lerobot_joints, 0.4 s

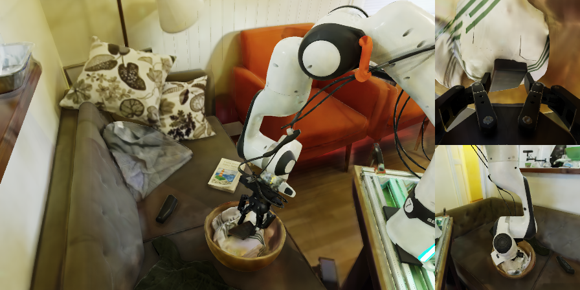R joints -19 55 -4 -122 98 139 10, 434 -87 -151, 34 51 -79, -81 59 4, 54. Camera 408 522 678, 16 -77 -61, -98 -20 0
{"j1.pos": -18.8, "j2.pos": 54.9, "j3.pos": -4.1, "j4.pos": -121.9, "j5.pos": 97.7, "j6.pos": 138.7, "j7.pos": 10.1, "grip.pos": 64}

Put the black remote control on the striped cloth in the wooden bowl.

{"j1.pos": -18.5, "j2.pos": 54.9, "j3.pos": -4.3, "j4.pos": -121.9, "j5.pos": 97.7, "j6.pos": 138.8, "j7.pos": 10.1, "grip.pos": 92}
